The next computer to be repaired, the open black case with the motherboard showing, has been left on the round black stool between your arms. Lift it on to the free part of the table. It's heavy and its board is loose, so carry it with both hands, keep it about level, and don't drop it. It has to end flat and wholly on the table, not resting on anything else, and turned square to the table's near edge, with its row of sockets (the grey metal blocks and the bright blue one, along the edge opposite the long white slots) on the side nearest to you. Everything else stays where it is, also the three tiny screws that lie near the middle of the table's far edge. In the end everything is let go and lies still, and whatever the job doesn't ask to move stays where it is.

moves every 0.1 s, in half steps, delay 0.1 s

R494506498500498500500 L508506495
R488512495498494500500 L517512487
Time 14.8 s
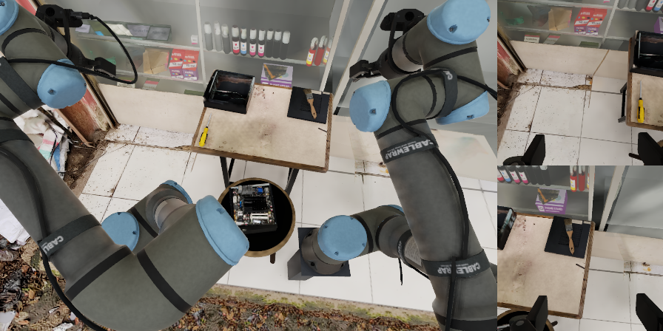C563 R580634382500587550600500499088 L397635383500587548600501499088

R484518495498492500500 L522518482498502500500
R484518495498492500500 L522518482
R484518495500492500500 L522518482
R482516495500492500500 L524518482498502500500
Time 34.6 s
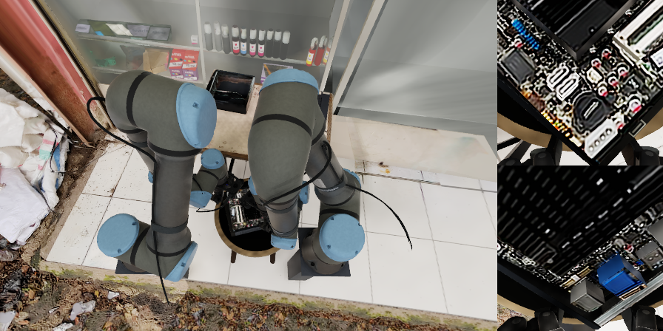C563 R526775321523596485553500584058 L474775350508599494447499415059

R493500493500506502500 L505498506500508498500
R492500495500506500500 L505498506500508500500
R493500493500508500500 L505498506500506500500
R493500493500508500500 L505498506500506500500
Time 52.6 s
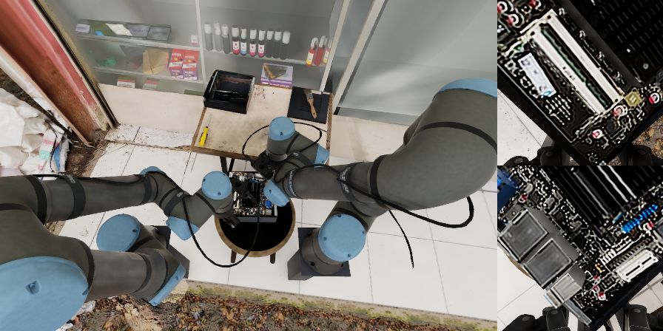C563 R521739358497600496428501569047 L478739317503600503572500431050

R502478502500506502490 L501476512
R504478500500506502490 L501478514500506498490
R506478500500508502490 L501476518502508498490
R510470501500512500490 L498468522502512498490
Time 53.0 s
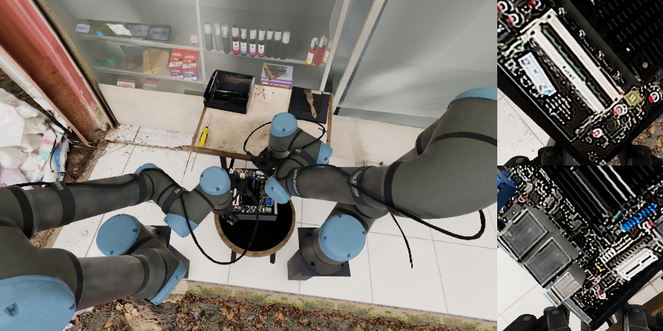C563 R522735358497600496430501572046 L478735318503600503570500428049

R508470503500512500490 L498468524502510498490
R504480502500506500490 L501478518502508498490
R500490502 L503488510
L504496504
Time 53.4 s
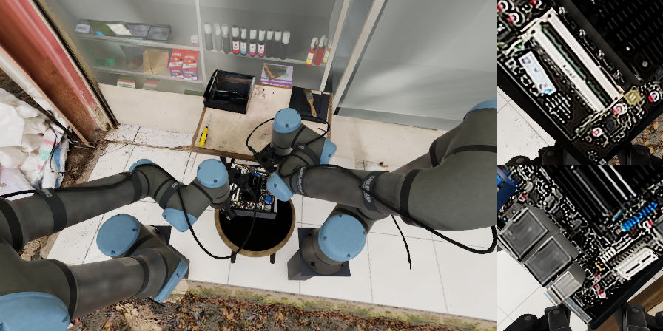C563 R524731358497600496435501576045 L477731321504600503565500424048

L504496504
L504496504
L504496504
L503496506
L503496506
L503496506
L504496504
L504496504
L504496504
L504496504
R502492502500506502490 L503490516502504498490
R507486507500510502490 L502484526502508498490
R511480509500514502490 L501478534502512498490
R511480509500512500490 L501478532500512500490
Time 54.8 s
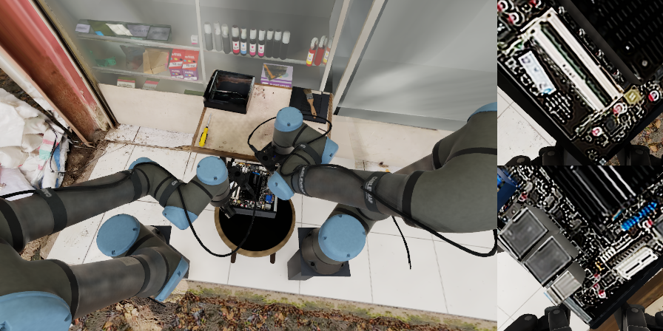C563 R525730359497600496438501578044 L477730323504600503563500422047

R508486505500510500490 L502484524500510500490
R508490505500510500490 L502488526500510498490
R509492507500512502490 L502492530502512498490
R513490509500514502490 L501490538502514498490
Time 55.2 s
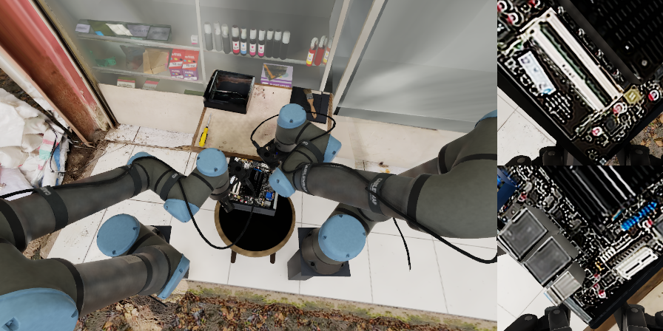C563 R527727360497600496443501582044 L477727327504600502557500418047

R513490509502514502490 L503490538502514500490
R508492505502510500490 L502492528502510498490
R508494505500512500490 L502494528500510498490
R508496505500512500490 L502494530500512498490
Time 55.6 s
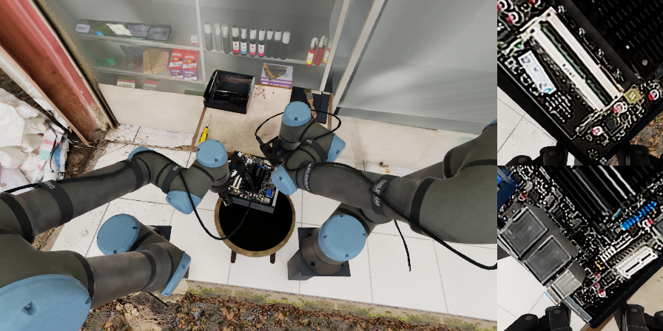C563 R529726361496600497449501586043 L476726332504600502550500414046

R511496509500514502490 L503494538502514500490
R511496507500514502490 L503494534502514500490
R508496505500510502490 L504494528502510498490
R506496504500510500490 L502494528500510498490
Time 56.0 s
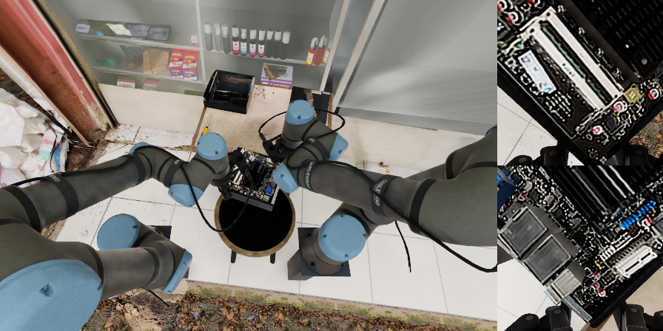C563 R531726362496600497457501590043 L476726338504600502543500410045

R505496506500512500490 L504496530500510498490
R509496507500514500490 L505496537502514498490
R509496507500514502490 L505496537502514498490
R506496504500510502490 L504496526502510498490
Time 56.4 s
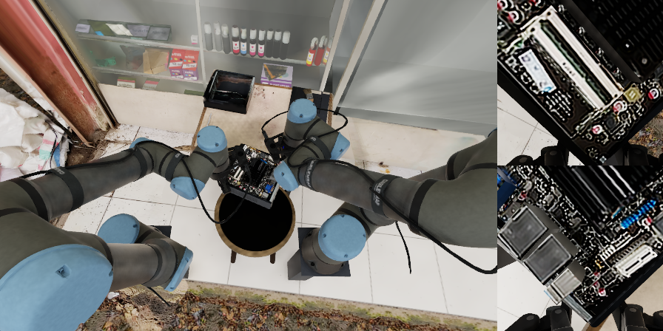C563 R533726363496600497464501593042 L476726343504600501536500407044

R505496506500510502490 L506494529500510500490
R505496506502512500490 L506496531500510500490
R507496507502514500490 L505496539500514498490
R507496507500514500490 L505496537502514498490
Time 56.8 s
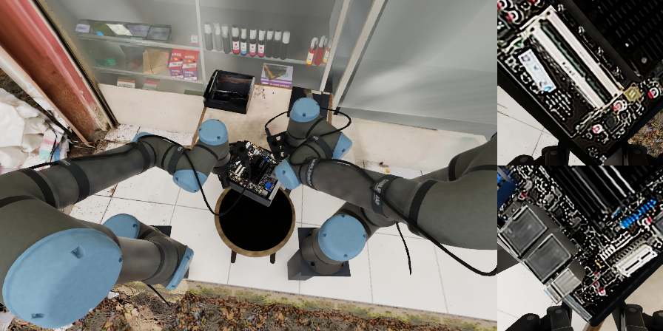C563 R535725364496600498470501595041 L477726347504600501530499405044

R506496504500510502490 L506496527502510498490
R506498504500510502490 L506496527502510500490
R504498504500512502490 L506496531500510498490
R505498506500514500490 L507496539502514498490
